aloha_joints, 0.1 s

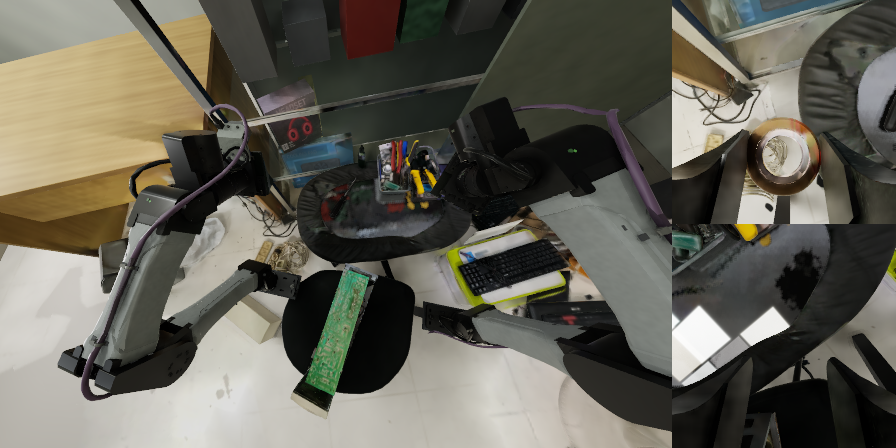R joints 33 86 94 -76 23 51, 278 -176 229, 50 -13 -86, -36 -93 -6, 51. L joints -3 52 62 -48 -6 -2, 259 312 238, 79 5 -62, 4 -100 -3, 48. Camera 18 10 657, 32 16 -93, 20 -98 -10
[-0.059, 0.910, 1.085, -0.841, -0.099, -0.038, 0.56, 0.578, 1.506, 1.635, -1.321, 0.396, 0.884, 0.59]

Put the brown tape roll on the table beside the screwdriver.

[-0.143, 0.883, 0.955, -0.626, -0.072, -0.045, 0.06, 0.578, 1.506, 1.635, -1.321, 0.396, 0.884, 0.60]
